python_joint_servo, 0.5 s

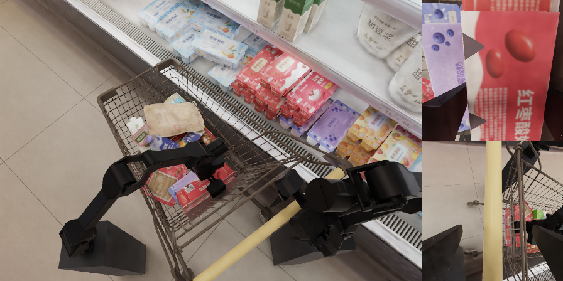R joints 96 65 95 -85 0 -32, -23 -173 510, -6 57 -82, 80 52 30, 80. L joints -59 139 95 -41 10 -2, 211 -10 105, -10 -18 -98, -84 -52 18, 63. Camera -151 3 1206, 44 -3 -90, -6 -100 0
right.servo_j([1.672, 1.143, 1.658, -1.483, 0.000, -0.551])
right.gripper.move(0.080)
left.servo_j([-1.032, 2.424, 1.664, -0.710, 0.177, -0.032])
left.gripper.move(0.063)

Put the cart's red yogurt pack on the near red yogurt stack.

left.servo_j([-0.993, 2.263, 1.856, -1.067, 0.179, 0.008])
left.gripper.move(0.022)
